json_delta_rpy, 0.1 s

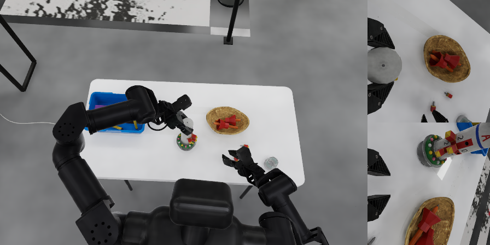R 402 -161 99, 55 44 -70, 63 -78 0, 33. L 486 48 229, 22 -44 -87, -89 -45 -1, 56. Camera -26 35 1298, 44 3 -90, 9 -100 1

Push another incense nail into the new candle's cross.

{"right": {"position": {"x": -3.8, "y": -10.7, "z": -3.6}, "rotation": {"roll": 0.1, "pitch": -0.3, "yaw": -2.7}, "grip": 0.32}, "left": {"grip": 0.40}}
